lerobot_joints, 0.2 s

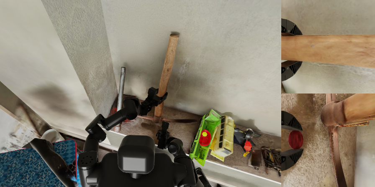R joints 9 -27 17 -128 -74 47 -72, 375 -200 49, 58 -15 -80, -23 -97 1, 42. L joints -59 13 -57 -99 70 38 38, 571 -176 345, 74 -60 -29, -61 -79 7, 48. Camera -125 -18 1387, 55 1 -84, 1 -100 0
{"right_j1.pos": 8.9, "right_j2.pos": -27.1, "right_j3.pos": 17.0, "right_j4.pos": -128.0, "right_j5.pos": -74.3, "right_j6.pos": 46.8, "right_j7.pos": -71.7, "right_grip.pos": 45, "left_j1.pos": -58.6, "left_j2.pos": 12.5, "left_j3.pos": -57.0, "left_j4.pos": -99.3, "left_j5.pos": 70.4, "left_j6.pos": 37.9, "left_j7.pos": 38.1, "left_grip.pos": 51}

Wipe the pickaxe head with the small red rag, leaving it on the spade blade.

{"right_j1.pos": 8.1, "right_j2.pos": -29.2, "right_j3.pos": 10.9, "right_j4.pos": -128.1, "right_j5.pos": -78.7, "right_j6.pos": 52.1, "right_j7.pos": -70.9, "right_grip.pos": 34, "left_j1.pos": -58.9, "left_j2.pos": 12.7, "left_j3.pos": -57.4, "left_j4.pos": -99.2, "left_j5.pos": 70.8, "left_j6.pos": 37.6, "left_j7.pos": 38.2, "left_grip.pos": 5}
